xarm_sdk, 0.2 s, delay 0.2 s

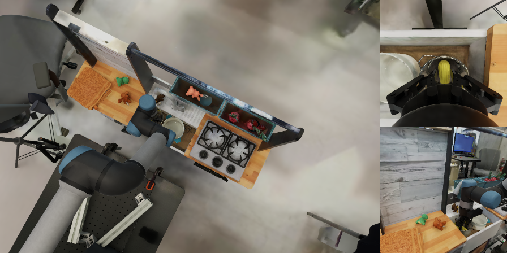R 683 171 107, -14 -1 -99, -2 100 0, 39. Camera 595 -127 1615, 10 6 -99, 48 -88 0
arm.set_servo_cartesian([682.6, 170.8, 107.4, -179.8, -8.3, -178.8])
arm.set_gripper_position(386)

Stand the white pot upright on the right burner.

arm.set_servo_cartesian([684.0, 171.1, 137.4, -179.8, -8.2, -178.9])
arm.set_gripper_position(395)
